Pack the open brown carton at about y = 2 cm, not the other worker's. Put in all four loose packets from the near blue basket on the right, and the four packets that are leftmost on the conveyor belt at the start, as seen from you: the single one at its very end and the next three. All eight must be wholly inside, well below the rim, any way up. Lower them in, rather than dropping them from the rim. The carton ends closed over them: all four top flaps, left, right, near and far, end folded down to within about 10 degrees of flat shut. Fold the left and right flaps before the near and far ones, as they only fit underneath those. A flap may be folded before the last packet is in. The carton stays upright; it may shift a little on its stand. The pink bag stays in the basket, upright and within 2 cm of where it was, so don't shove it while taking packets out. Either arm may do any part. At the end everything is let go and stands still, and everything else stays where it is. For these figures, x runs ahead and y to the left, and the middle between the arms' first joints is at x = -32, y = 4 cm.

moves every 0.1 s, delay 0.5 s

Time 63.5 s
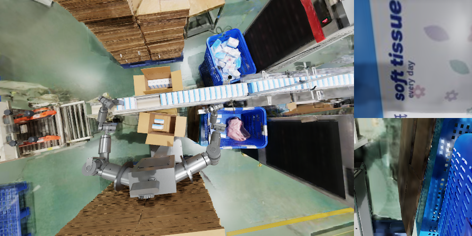C587 R575807281498600501599502511077e606793240 L332799303500600500600500507057e306763239

L501491500
L501491500
L500488499
L500486499
L500486499
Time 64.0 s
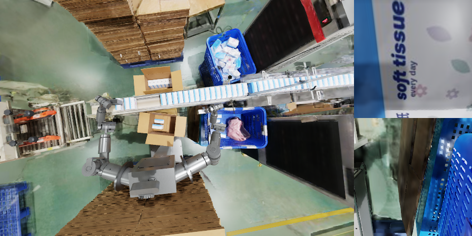C587 R575807281498600501599502511077e606793240 L332791302500600500600500507055e306760241

L500486499
L501486499
L501487499
L500487499
L500491500
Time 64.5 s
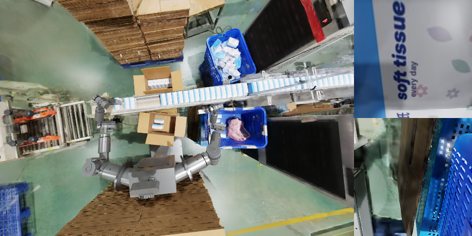C587 R575807281498600501599502511077e606793240 L332785301500600500600500507055e307757243

L500497500
L500499500
hold
hold
L518499500501506500490e507500502
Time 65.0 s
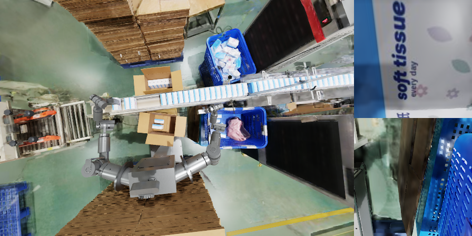C587 R575807281498600501599502511077e606793240 L332779301500600500600500507055e309753245

L565496496503525500490e528497507
L618493481505547500490e552494511
L653493455506562501490e570490510
L662497423505570503490e581487505
L588500448503540502490e548492501
L573503437502539503490e545493496
L596509397501558505490e566488491
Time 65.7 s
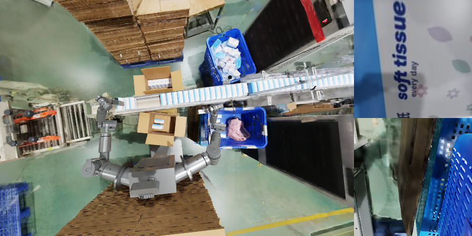C587 R575807281498600501599502511077e606793240 L361777297501600504595500468055e320751247

L573511400501551506490e559488488
L536508438501531504490e536492491
L511502478500511501490e512498496
L502500497
hold
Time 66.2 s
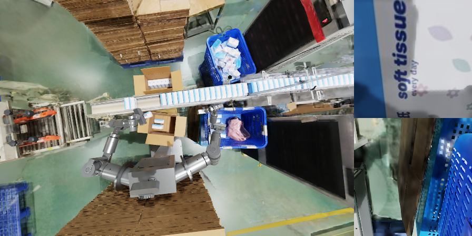C587 R575807281498600501599502511077e606793240 L423778254503600507517507402055e350747247

hold
hold
L503508502e500505498
L511532510497498498490e497521494
L517562519495496497490e493540488
